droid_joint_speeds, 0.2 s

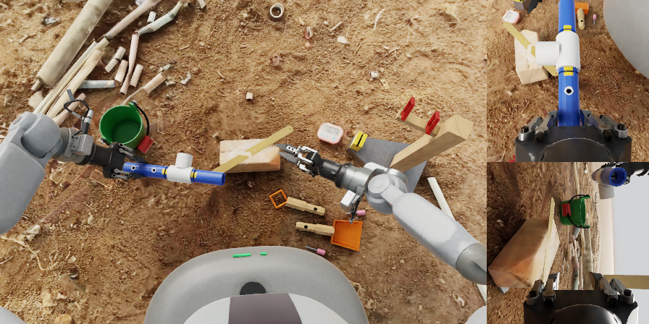R joints -35 46 -39 67 -55 22 28, 470 -84 166, 48 82 -31, 20 24 95, 46. L joints 21 -33 35 -65 -16 -20 67, 415 276 184, -7 -62 -78, -98 17 -4, 32. Camera 148 25 1255, 26 0 -97, -2 -100 0

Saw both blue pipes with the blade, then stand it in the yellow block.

[0.01, 0.12, 0.06, -0.29, 0.14, -0.02, -0.04, 0.51, -0.01, 0.00, 0.00, 0.00, 0.00, 0.01, 0.01, 1.00]
